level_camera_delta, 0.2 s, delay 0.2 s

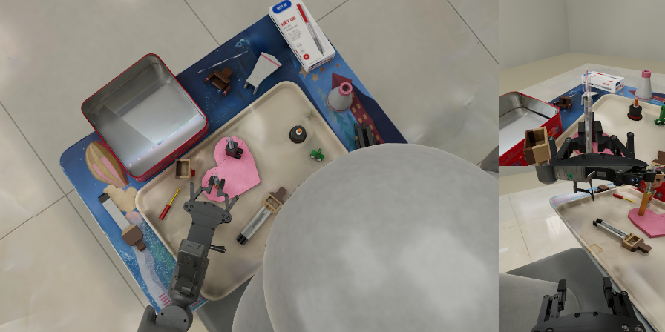R 187 1196 45, -93 34 -16, -17 0 98, 47. L -61 1142 149, 28 0 96, 96 0 -28, 12. Camera 1241, 0 99 16, 100 0 0

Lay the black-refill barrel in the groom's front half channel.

R500500500500500500501 L498500500500500500488
